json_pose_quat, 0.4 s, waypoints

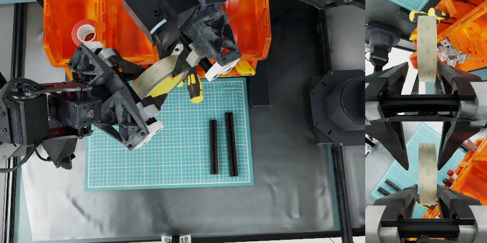R 15 -14 372, -31 42 -85, 82 57 -2, 25. L -19 21 362, 36 -50 -79, 82 57 1, 44. Camera -158 -29 810, 18 0 -98, -4 -100 -1
{"right": {"position": [0.015, -0.014, 0.372], "rotation": [0.245, -0.450, -0.850, -0.120], "gripper": 0.025}, "left": {"position": [-0.019, 0.021, 0.362], "rotation": [0.292, 0.439, 0.837, -0.148], "gripper": 0.044}}

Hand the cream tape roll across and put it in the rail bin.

{"right": {"position": [0.013, -0.017, 0.375], "rotation": [0.247, -0.445, -0.853, -0.117], "gripper": 0.000}, "left": {"position": [-0.024, 0.030, 0.373], "rotation": [0.290, 0.439, 0.838, -0.145]}}
